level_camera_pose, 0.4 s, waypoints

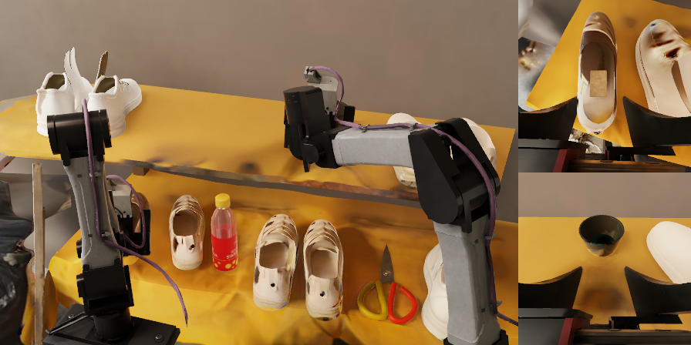R 135 534 1025, 29 19 94, 96 -1 -29, 87. L -309 795 987, 0 48 88, 100 -1 0, 87. Camera 827, 0 52 85, 100 0 0
R534633506529519594596499471087 L423699497500548588600499500087

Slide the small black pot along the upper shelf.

R537636525529519594595500470087
